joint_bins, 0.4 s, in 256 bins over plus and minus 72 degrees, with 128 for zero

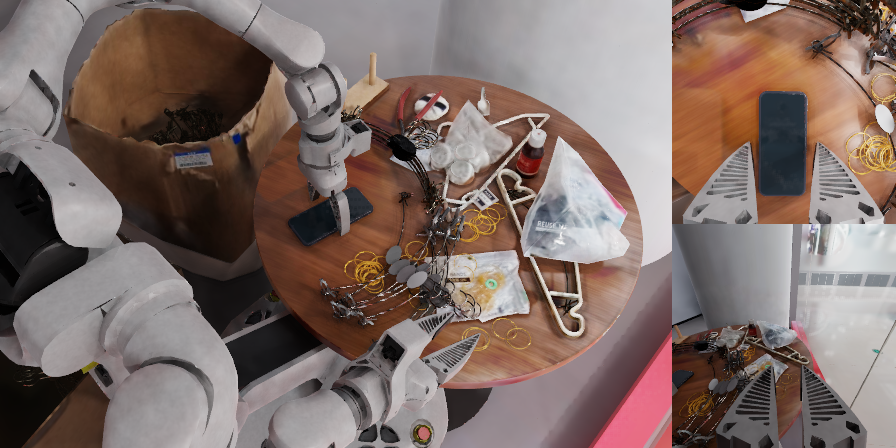R joints -161 -33 21 -165 37 -18 -29, 370 -266 206, 92 -1 -38, 0 -100 2, 40. L joints -18 33 130 -95 -158 33 45, 472 131 22, 5 -2 -100, -15 -99 1, 95. Camera -78 -486 1104, 40 44 -80, 73 -68 0

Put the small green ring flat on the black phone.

169 119 140 126 184 81 102 90 116 144 130 113 127 128 130 204
